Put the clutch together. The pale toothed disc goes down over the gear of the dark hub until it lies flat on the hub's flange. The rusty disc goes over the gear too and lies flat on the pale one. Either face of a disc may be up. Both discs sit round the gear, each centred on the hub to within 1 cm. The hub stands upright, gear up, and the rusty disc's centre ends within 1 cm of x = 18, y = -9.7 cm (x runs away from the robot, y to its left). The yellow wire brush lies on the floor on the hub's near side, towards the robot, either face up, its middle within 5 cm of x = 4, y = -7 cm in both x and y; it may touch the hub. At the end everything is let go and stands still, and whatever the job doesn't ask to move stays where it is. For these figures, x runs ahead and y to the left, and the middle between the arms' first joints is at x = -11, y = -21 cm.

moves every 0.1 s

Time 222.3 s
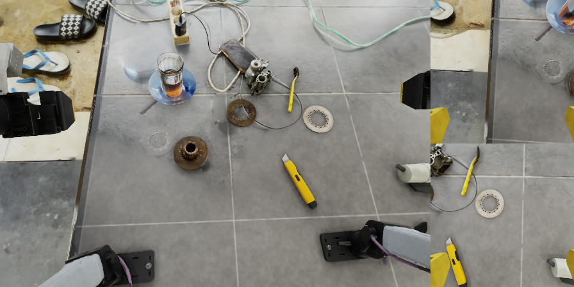C568 R609594320495586551599500511095 L429593305497588548599498511094

R498514505498500500460
R497528511496500499460
R496536514494500499471
R495537518495499499492
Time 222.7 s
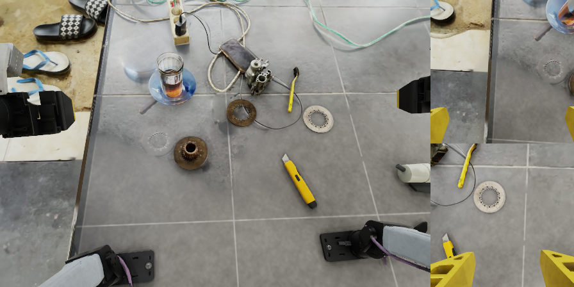C568 R608603322494589545599500512050 L429593305497588548599498511094

R496536522497500499500
R496536522497500499500
R495536522497500498500
R495536523497500498500
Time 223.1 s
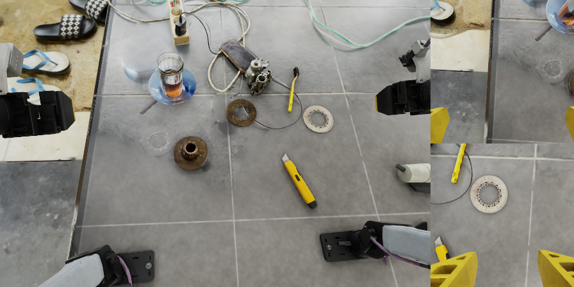C568 R606616326494592539599501513049 L429593305497588548599498511094

R495536521497501498500
R496537521497501499500
R496538521496501499500
R496537521496500499500
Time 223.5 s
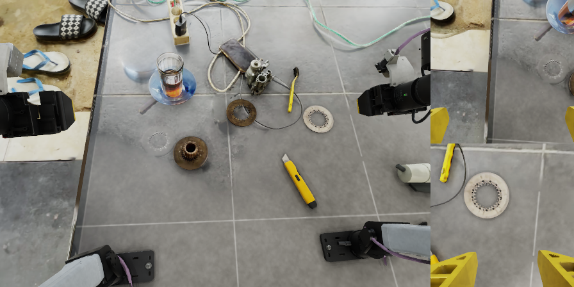C568 R605628331495594533599501514049 L429593305497588548599498511094

R495539521496500499500
R494540520496500499500
R494538518496500499500
R494540518496500498500
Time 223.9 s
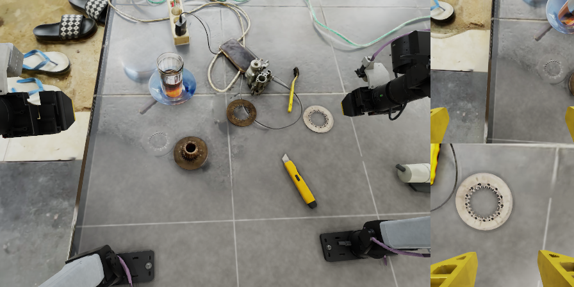C568 R603641336495596526599501514049 L429593305497588548599498511094

R495540517495500498500
R495539515495500499500
R497528511497500499500
R498523507498501499500
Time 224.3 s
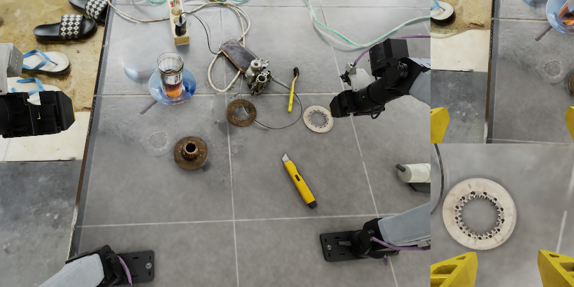C568 R602652341496598522599501515049 L429593305497588548599498511094

R498519505498500499500
R497521504
R497522502497500499500
R497520501497500499500
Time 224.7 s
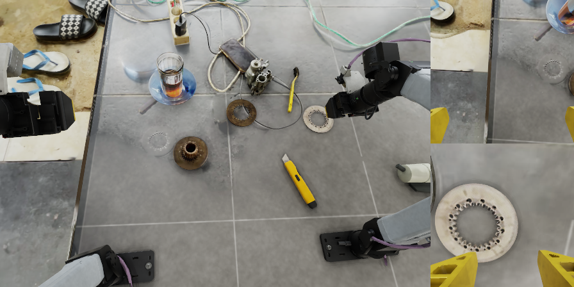C568 R602656342496598521599500515049 L429593305497588548599498511094

R498516501
R498515501
R498515499497500499500
R498515499496500499500
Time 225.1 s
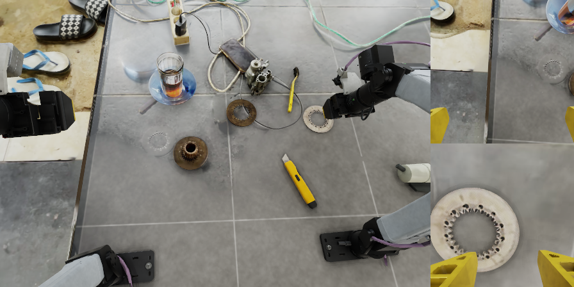C568 R602660343497598520599500515049 L429593305497588548599498511094

R498514499496500499500
R498510498497500499500
R498506499
R498504499
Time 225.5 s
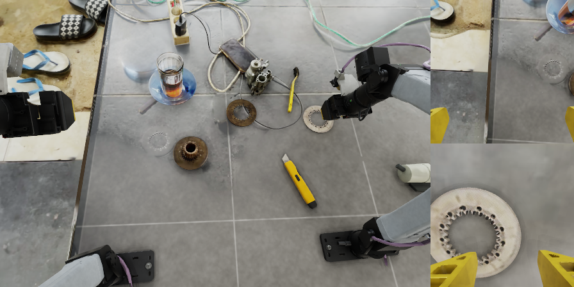C568 R602662343497598519599500515049 L429593305497588548599498511094

R499504498
R499504498
R499504497
R499504497
R499504497
R499504497
R499504497
R499504497
R499504497
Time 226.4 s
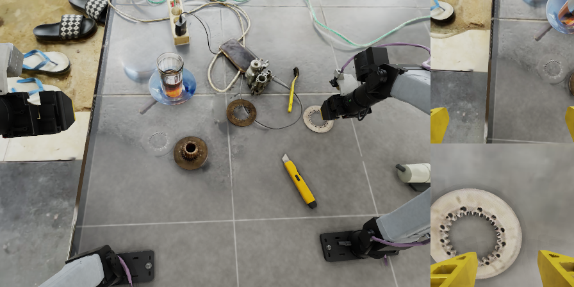C568 R601662343497598519599500515049 L429593305497588548599498511094

R500503497
R500502498
R500501498
R500501498
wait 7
R501503499
R502506500
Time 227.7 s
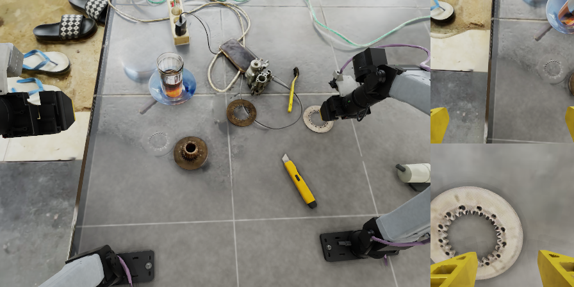C568 R601663343498598517599500515049 L429593305497588548599498511094

R502507501
R503507503
R504506506
R504505507
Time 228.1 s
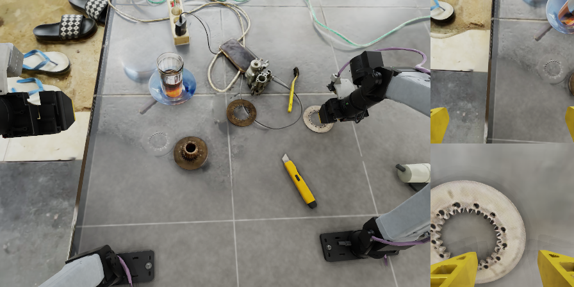C568 R601666342498599515599500515049 L429593305497588548599498511094

R503506507
R502506506
R502505506
R503506507
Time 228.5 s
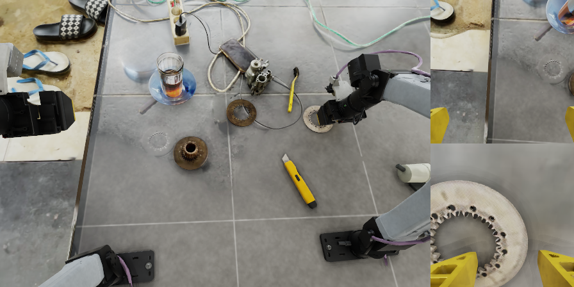C568 R601668342498599515599500515049 L429593305497588548599498511094

R503507507503500501500
R503506507
R500500500500500500500
hold
R500499500
R501498500
R501497500
R501496500
R501495500
R501495500
R501497501500508501495
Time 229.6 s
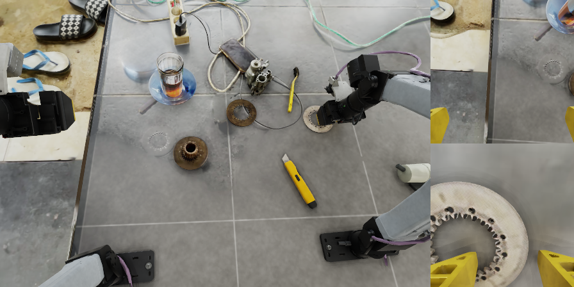C568 R601669342498599515599500515048 L429593305497588548599498511094

R501498501500515502495
R501500501500521504490
R500501501500524504490
R500501501500518504490
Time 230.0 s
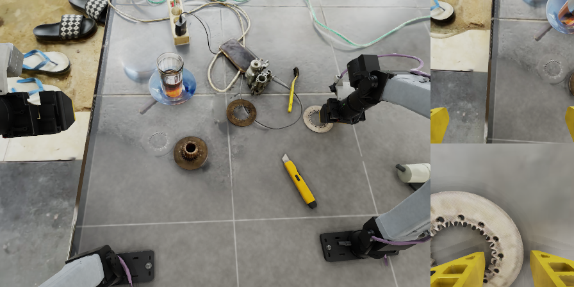C568 R602669342500599515600501497035 L429593305497588548599498511094

R500501499500511503490
R499501499500506503490
R499502499500503502490
R498502499500502503490
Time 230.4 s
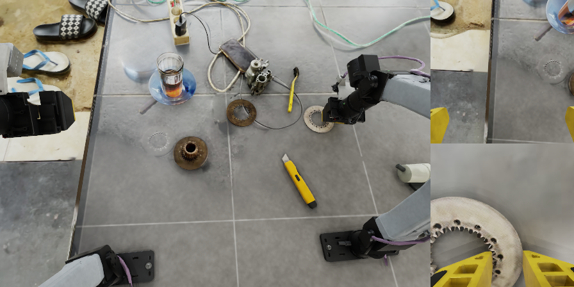C568 R602669342501599515600501490024 L429593305497588548599498511094

R498501499500501503490
R498501499500501503495
R498501499500500503495
R497501499500500503495
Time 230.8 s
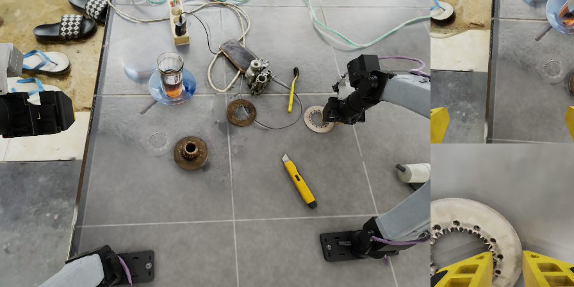C568 R603669342501599515599501490023 L429593305497588548599498511094

R497502499500500503505
R498502499
R498501499
R498501499
R497501499
R497501499
R498501499
R498501499
R498502499
R498501499
R498501499
R498501499
R497501499
R498502499
R497501499
R497501499
R495488499
R494475498
R491454498500494502500
R488433500502488501500
R480417504506483500500
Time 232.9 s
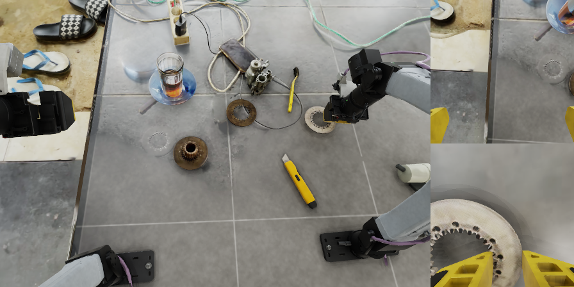C568 R600661340499599510600501494023 L429593305497588548599498511094

R483431504508486500500
R479434497506484500500
R472455491503485499500
R463463490503485499500
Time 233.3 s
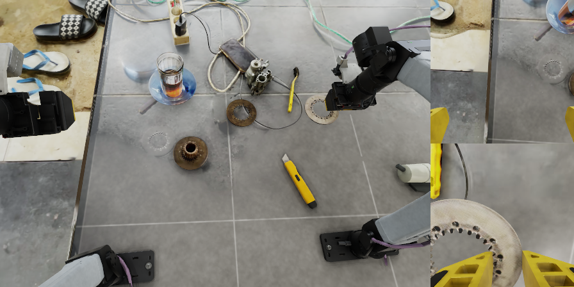C568 R593647340498599513600501509023 L429593305497588548599498511094

R457468492505485499500
R470472496506489499500
R472473500508491500500
R469475501509491500500
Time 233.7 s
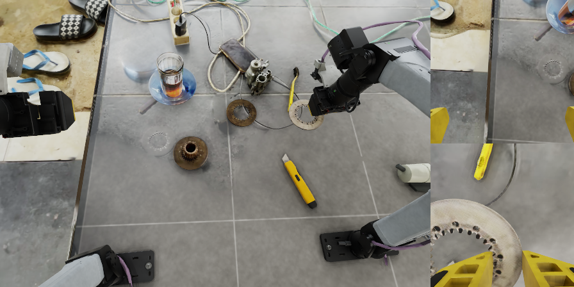C568 R581646336497599511597500523023 L429593305497588548599498511094

R463476500509490500500
R468476502509492501500
R467476503509492501500
R466478503508492501500
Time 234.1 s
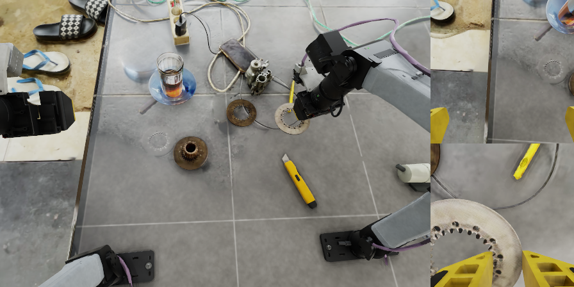C568 R569644334497599513594499534023 L429593305497588548599498511094

R461479503508491500500
R467483503507493500500
R467488502506493500500
R467490502505493499500
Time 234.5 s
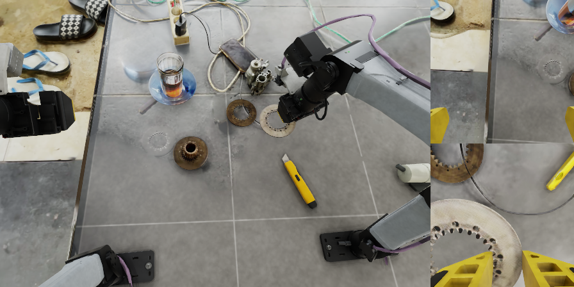C568 R558642331496599515590497544023 L429593305497588548599498511094

R460489502506491499500
R466487503506493500500
R466487502506493500500
R466487502506493500500
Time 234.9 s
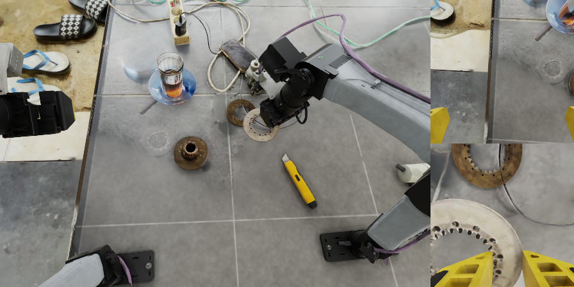C568 R546642330496599516584495553023 L429593305497588548599498511094

R460488503506491500500
R467489502505493500500
R466489501505492500500
R466488501505492499500
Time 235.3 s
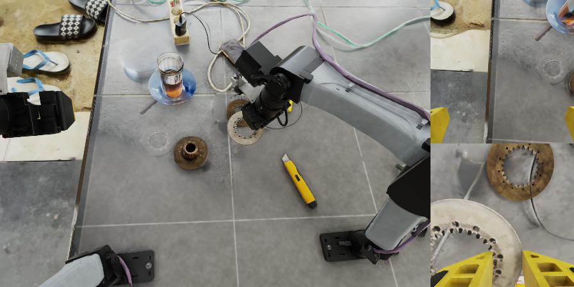C568 R535643328495598517579493561023 L429593305497588548599498511094

R460487501506490499500
R467488500506492500500
R467489498505491500500
R467489499505491499500
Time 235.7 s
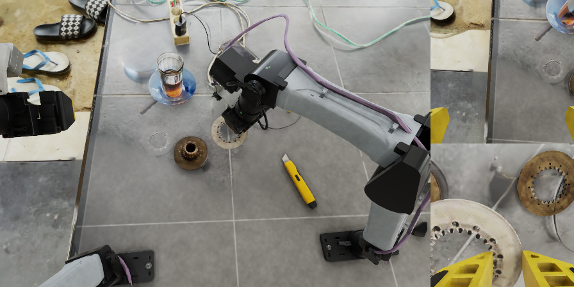C568 R523643326495598518572491568023 L429593305497588548599498511094

R459488501506489499500
R467489500505491500500
R468492497505490500500
R469493497506490501500
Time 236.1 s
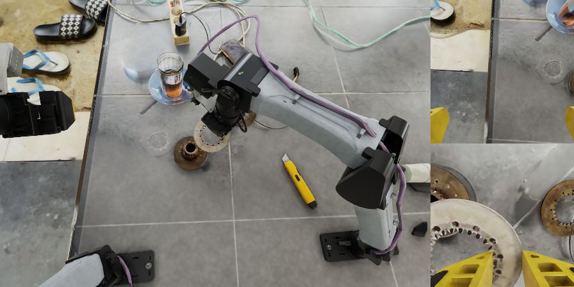C568 R512643324493598520566490574023 L429593305497588548599498511094

R463492500508489502500
R468493500508490502500
R477499501506492501500
R486504503504494499500
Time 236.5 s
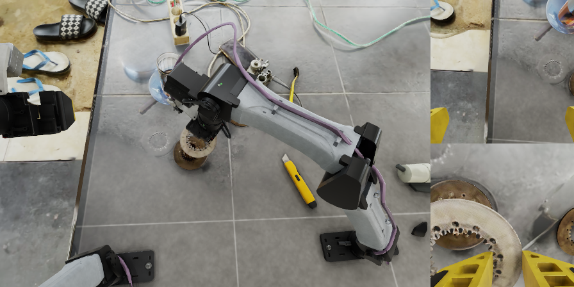C568 R503645322491597522558487581023 L429593305497588548599498511094

R490506507504495499500
R490505508504495500500
R490503506504495500500
R489499506504495501500
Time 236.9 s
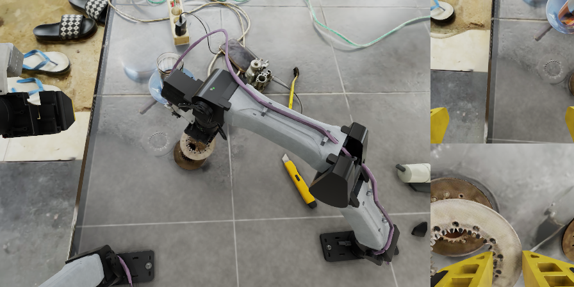C568 R502650322494598520555486583023 L429593305497588548599498511094

R488499506505496502500
R489498507505496502500
R489497507505496502500
R489499507504496502500
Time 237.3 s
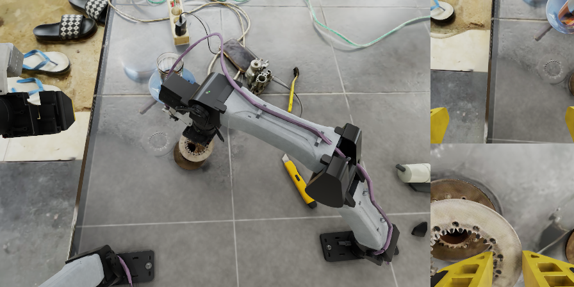C568 R501652322495598521552485584023 L429593305497588548599498511094

R490498507504497502500
R490494507504498503500
R490489507505498504500
R490487507505498504500
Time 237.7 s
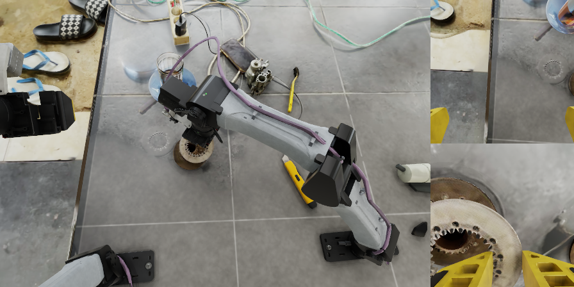C568 R501655321496598520551485585023 L429593305497588548599498511094

R491487507505498504500
R491487507505499504500
R492488507505499504500
R492488507505499504500
R492487507505499504500
R492488507504499504500
R493488506504499504500
R492488506504499504500
R492488506504499504500
R493488506504499504500
R493488506504499504500
R493488506504499504500
R493488506504499504500
R493488506504499504500
